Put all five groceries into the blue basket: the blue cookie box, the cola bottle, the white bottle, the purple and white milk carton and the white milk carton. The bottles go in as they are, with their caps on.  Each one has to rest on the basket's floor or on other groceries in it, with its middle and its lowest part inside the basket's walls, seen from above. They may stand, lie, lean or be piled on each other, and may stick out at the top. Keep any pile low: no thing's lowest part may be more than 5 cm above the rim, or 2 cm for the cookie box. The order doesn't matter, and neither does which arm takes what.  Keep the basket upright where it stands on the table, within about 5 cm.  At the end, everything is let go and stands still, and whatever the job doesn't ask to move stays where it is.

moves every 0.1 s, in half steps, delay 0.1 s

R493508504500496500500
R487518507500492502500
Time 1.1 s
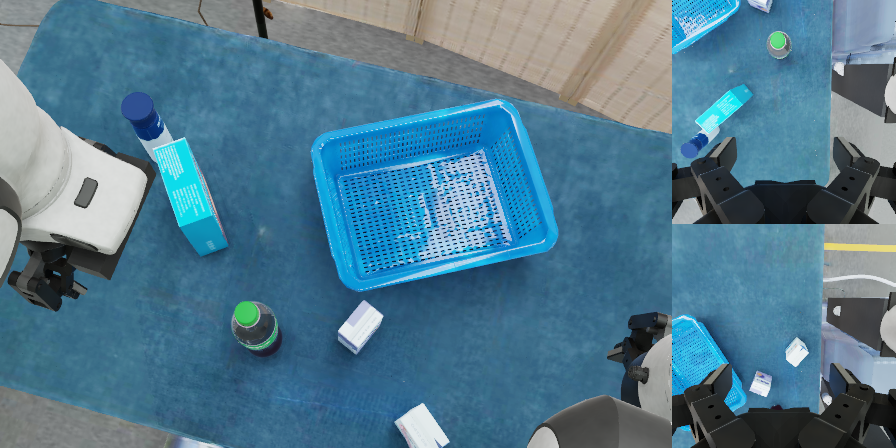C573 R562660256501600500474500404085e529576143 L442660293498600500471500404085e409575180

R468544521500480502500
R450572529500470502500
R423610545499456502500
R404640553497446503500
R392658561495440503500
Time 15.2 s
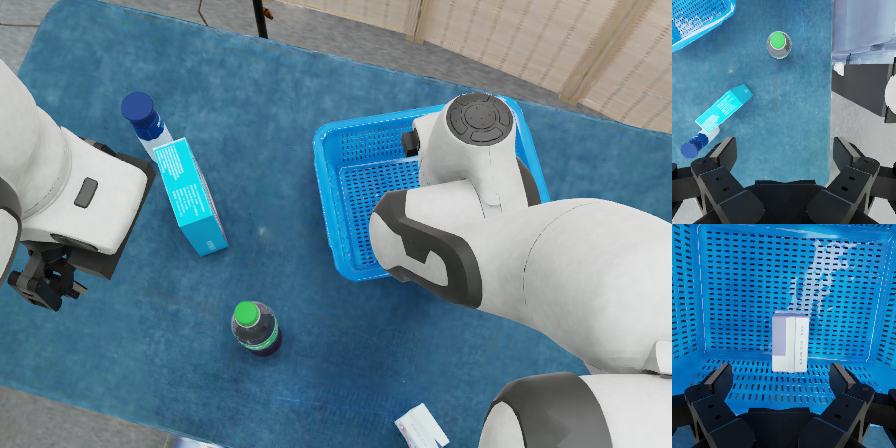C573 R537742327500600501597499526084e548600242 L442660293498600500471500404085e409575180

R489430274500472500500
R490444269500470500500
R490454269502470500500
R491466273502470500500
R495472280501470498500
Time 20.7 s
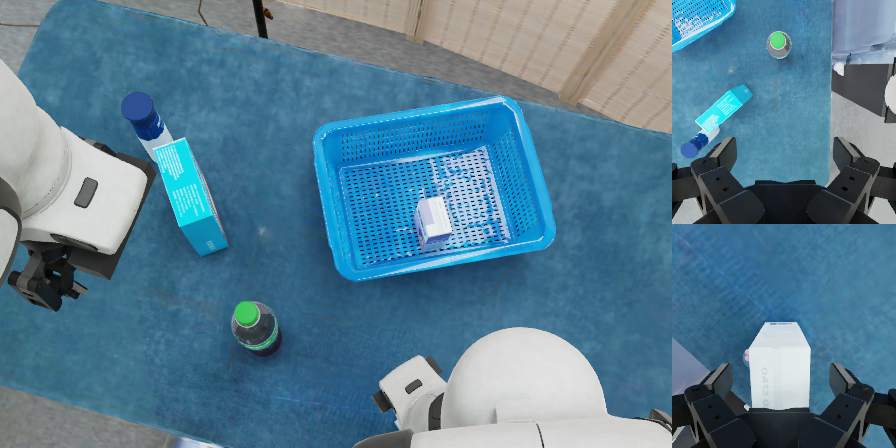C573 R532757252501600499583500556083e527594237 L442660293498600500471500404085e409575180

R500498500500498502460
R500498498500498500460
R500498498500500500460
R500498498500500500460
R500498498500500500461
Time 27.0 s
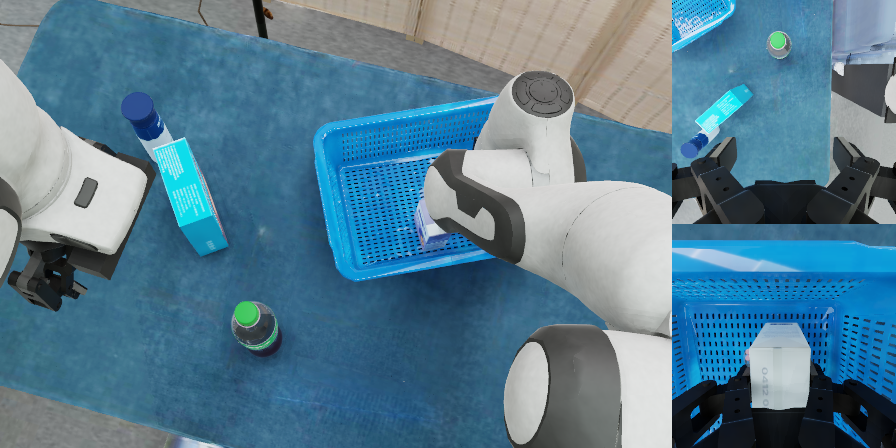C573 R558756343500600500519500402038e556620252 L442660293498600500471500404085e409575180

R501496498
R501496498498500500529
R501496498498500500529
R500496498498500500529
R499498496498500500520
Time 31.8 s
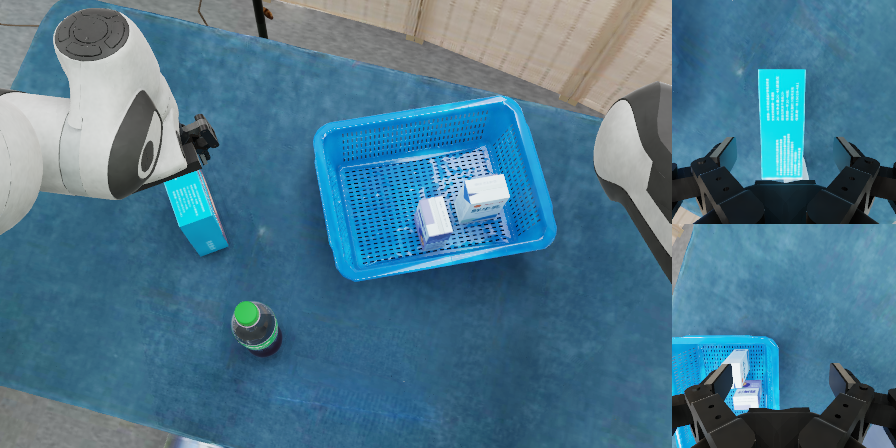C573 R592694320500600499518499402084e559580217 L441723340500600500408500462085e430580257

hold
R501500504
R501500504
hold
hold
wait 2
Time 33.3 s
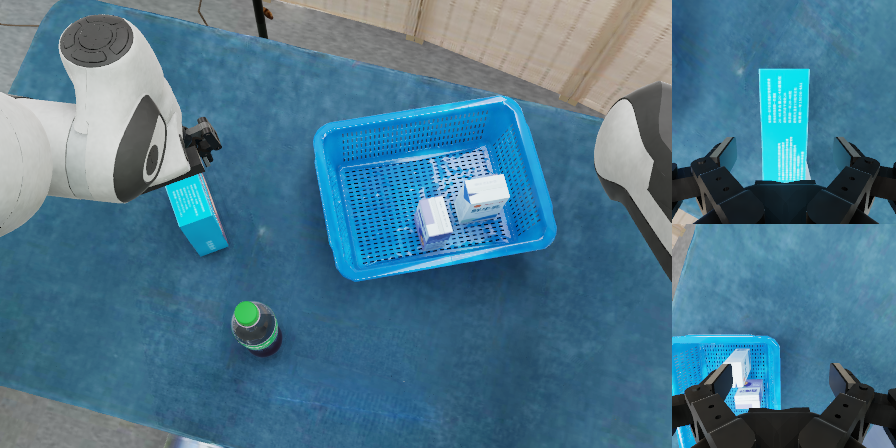C573 R592694320500600500518500402084e559580217 L442727340500600500408500462085e431583259

L499596504
L499578504
L500560506
L502532508
L502510508
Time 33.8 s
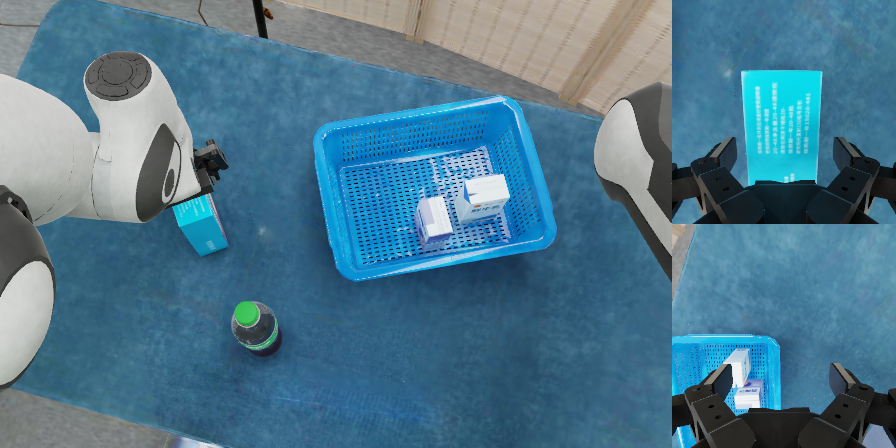C573 R592694320500600500518500402084e559580217 L442743340500600500408499462085e433591269

L501496506
L501492504
L500492502
L500492500
L500492500
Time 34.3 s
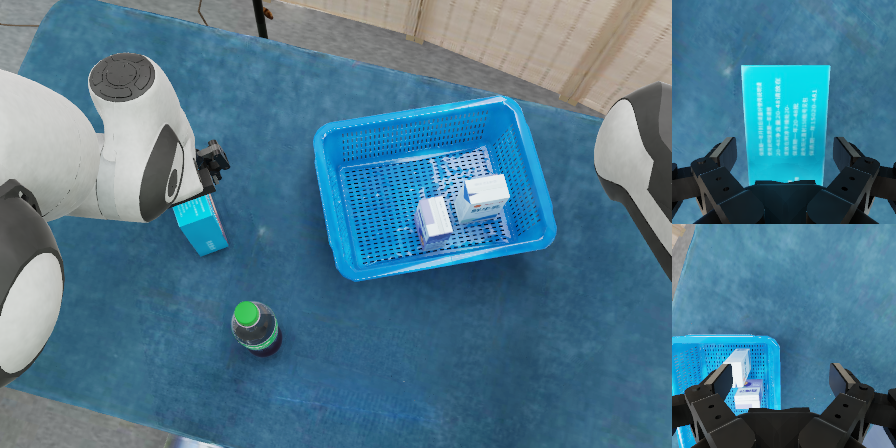C573 R592694320500600500518500402084e559580217 L442744341500600500408500462085e434592271

L500492500
L500492500
L500492498
L500494498
L500494498
L500494498
L500494498
L500494498500500500460
L501494498500500500460
L501494498500500500460
L501494498500500500460
L500494498500500500460
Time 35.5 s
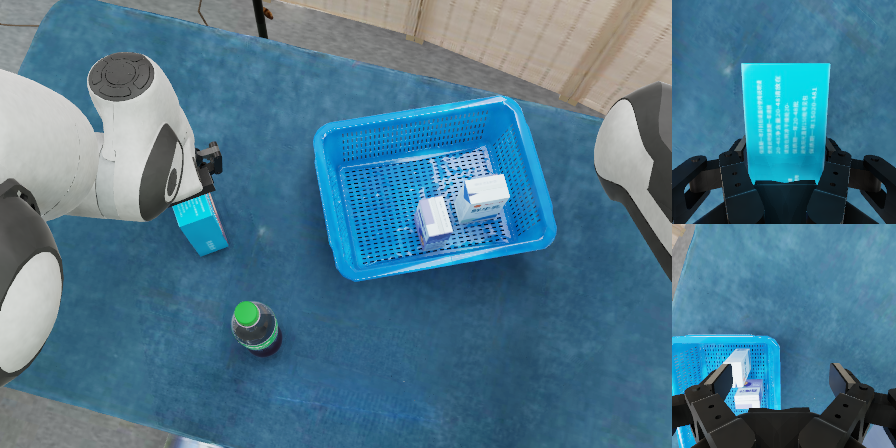C573 R592694320500600500518500402084e559580217 L442744341500600500408500462050e433592271

L499494496500500500460
L499496496500500500460
L499496496500500500460
L499496496500500500460
L499496496
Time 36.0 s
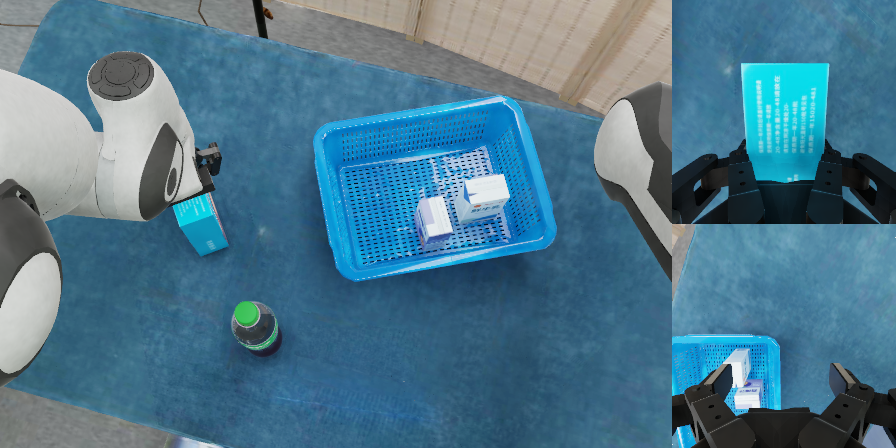C573 R592694320500600500518500402084e559580217 L442744341500600500408500462043e433592270

L499496496
L499496496
L499496496
L499478496
L499462496
L501422496
L500384494
L507340494498496500490
L513308493499492502490
L540312494501480504490
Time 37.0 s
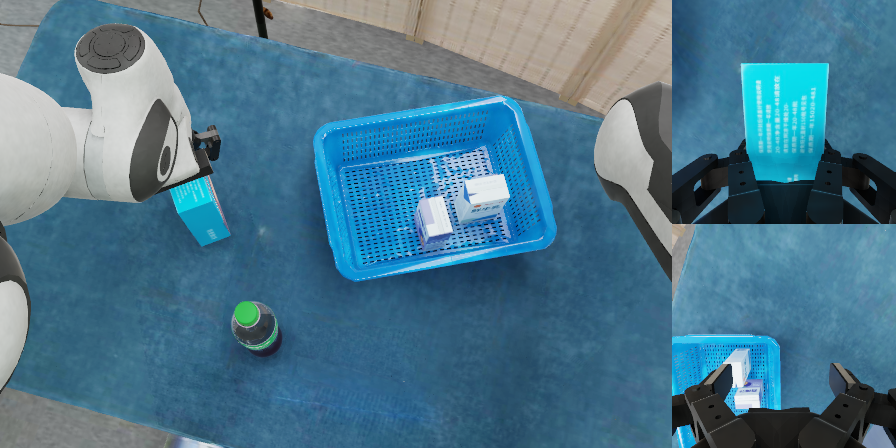C573 R592694320500600500518500402084e559580217 L444730343502600499408502462043e432586263

L567330495501468506490
L612372500501452506490
L643410511500440506490
L663444524498434509490
L671464537498430509490
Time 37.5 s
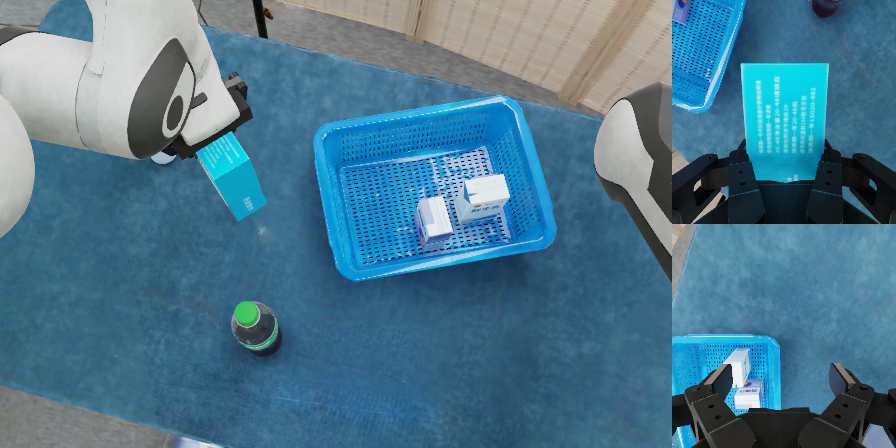C573 R592694320500600500518500402084e559580217 L461702343504600500420503440043e431576248

L673478546499428511490
L673488555499426511490
L672494559499426511490
L675496562499426511490
L677500562501424510490
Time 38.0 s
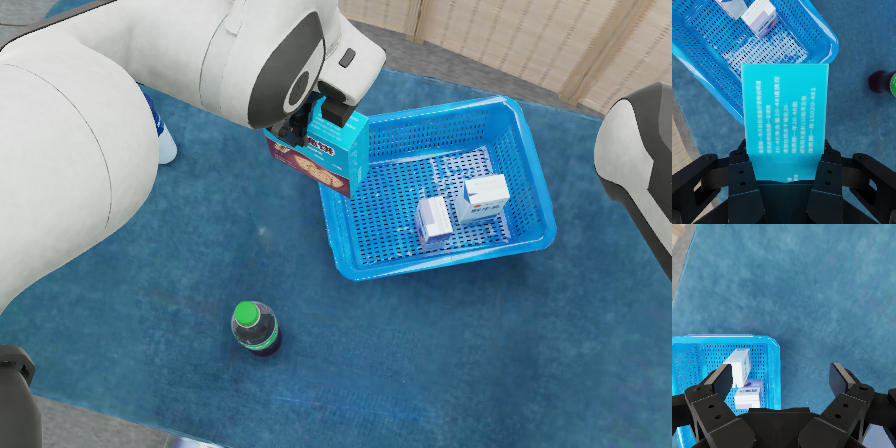C573 R592694320500600500518500402084e559580217 L495695346504600499454501411043e442581252

L681502563501424510490
L679518561500426508490
L676534560500428508490
L651570556502438508490
L626600550502446508490
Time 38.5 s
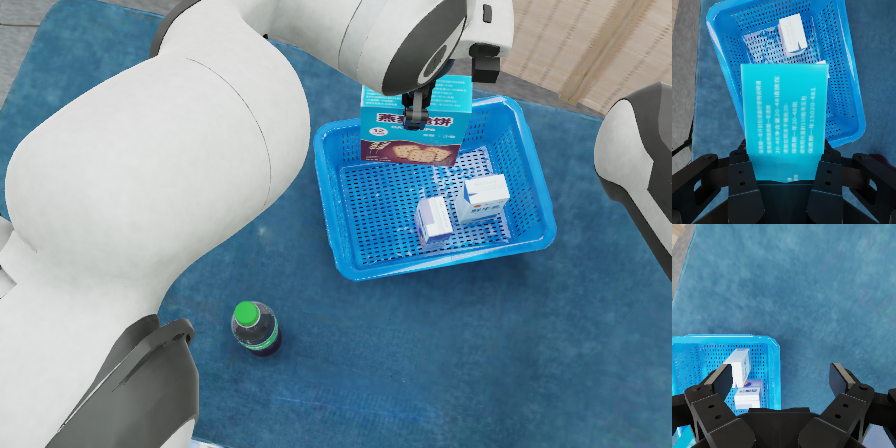C573 R592694320500600500518500402084e559581217 L527696352503600498496499400043e457595261

L589638541502462508490
L560660534502472508490
L536658528504482507490
L523646527505486505490
L518620522507490504490
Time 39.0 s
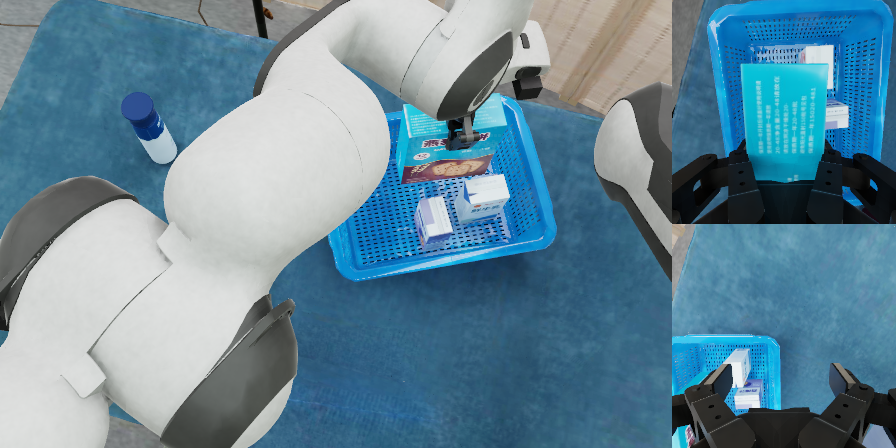C573 R592694320500600500518500402084e559581217 L540721355501600497514496401044e469616269

L517598518507492502490
L515572519507492502490
L515556517507492502490
L515540517507494502490
L512530515507494502490
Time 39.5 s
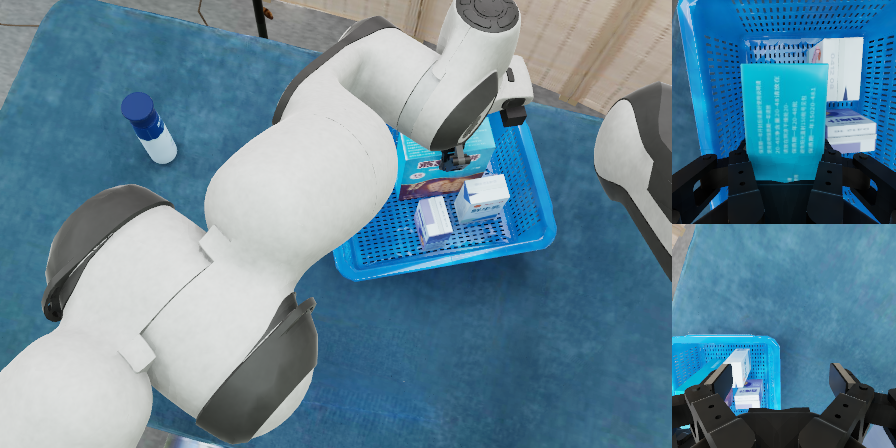C573 R592694320500600500518500402084e559581217 L540739356501600497516497401044e471628272

L512518515507494502490
L512510514507494502490
L512506514507494502490
L511504512505494503490
L509504512505494503490
L509506512505494503490
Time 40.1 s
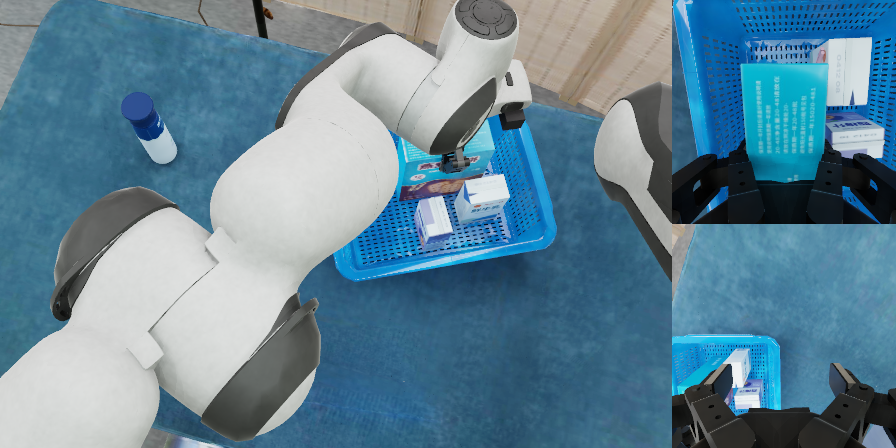C573 R592694320500600500518500402084e559581217 L541741357501600497516497401044e472630272

L509506510505494503490
L509506510505494503490
L507508511505494503490
L509508510505494503490
L509508510505494503490
L509506510505494503490
L509506510505494503490
L509506510505494503490
L509506510505494503534
L509506510505494503534
L506506509505494505534
L504506507503496505528
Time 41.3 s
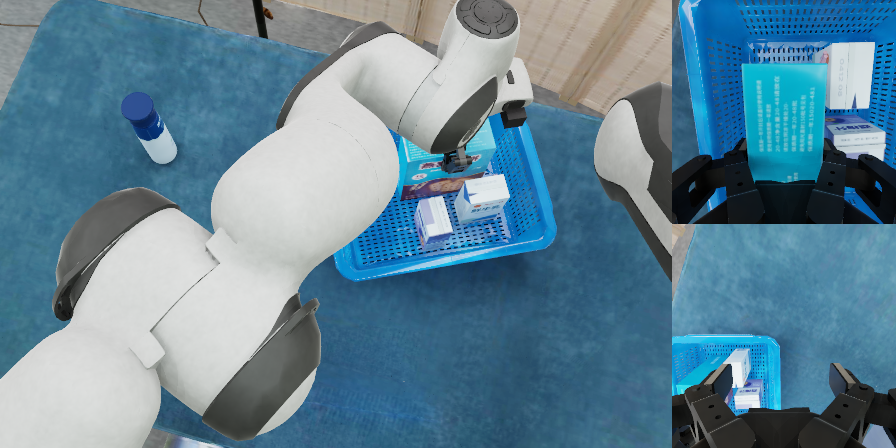C573 R592694320500600500518500402084e559581217 L541741357502600498518498402055e472631273

L502508501503498505516
L499510496
L495510495
L494510493
L493510496
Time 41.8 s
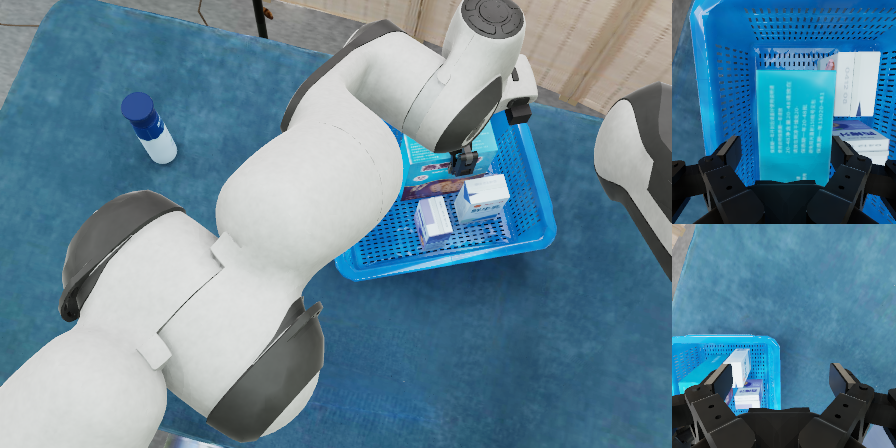C573 R592694320500600500518500402084e559581217 L543741359502600500519500402077e472631272

L493510496
L494510493
L494510493
L494510493
L494494493
L494480493
L484446496
L474414494
L431398495497502505508
L391392495497504505508
L336408490495506503508
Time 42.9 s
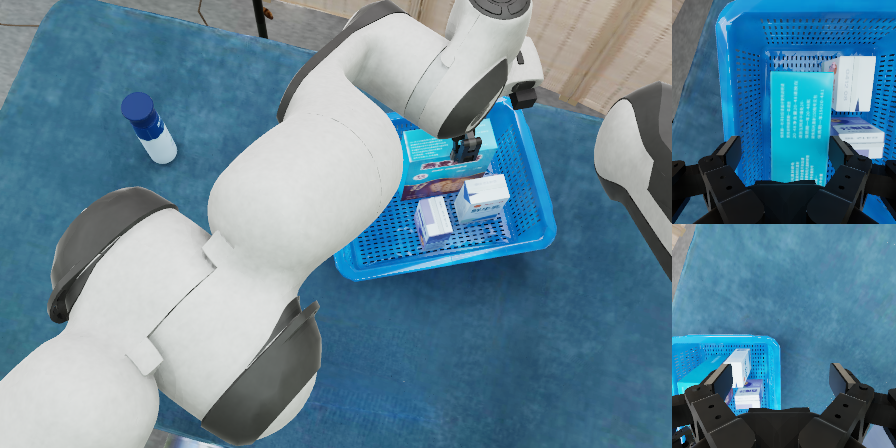C573 R592694320500600500518500402084e559581217 L541731362501600502520502402081e471626272

L298424486495508503500
L276442481494508501500
L272454474494510501500
L277464468496510501500
L287468466496512501500
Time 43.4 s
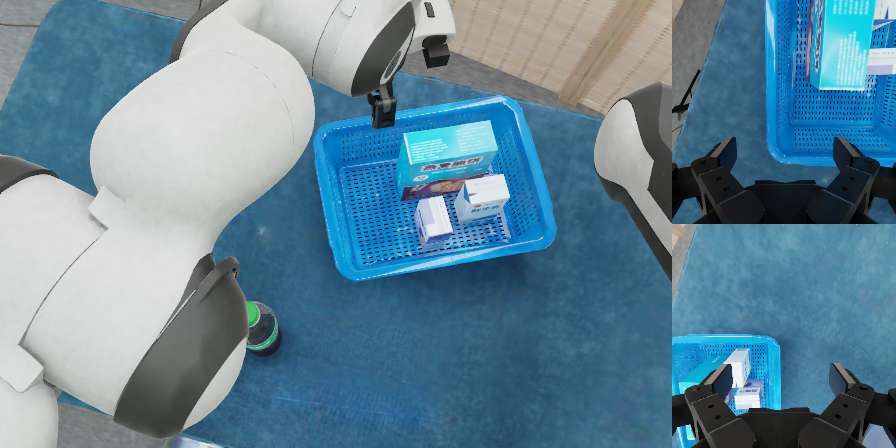C573 R592694320500600500518500402084e559581217 L508719368500600501520501402085e458607271

L293474466498512499500
L296476468498512499500
L299482471498512499500
L299486473498512499500
L305492474498512499500
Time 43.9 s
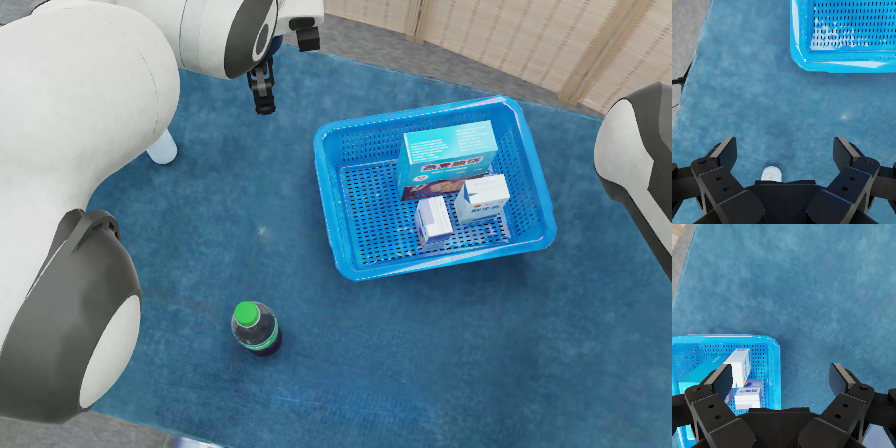C573 R592694320500600500518500402084e559581217 L469714370499600500518501402085e443595269

L310496476500512498500
L327504476499512496500
L343508476499512496500
L378518476499512496500
L405526475499510496500
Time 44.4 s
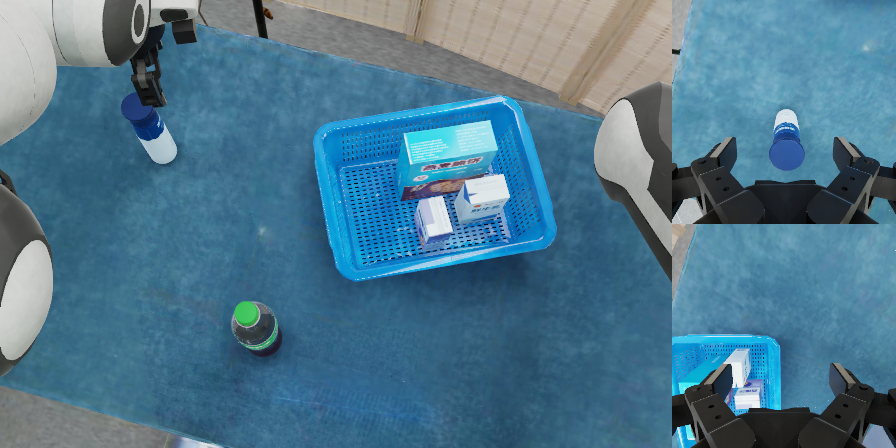C573 R592694320500600500518500402084e559581217 L432715373498600500515500401085e431592270

L448536474499510496500
L479546474499508496500
L500542477500508498500
L511534479500508498500
L512522481500508498500
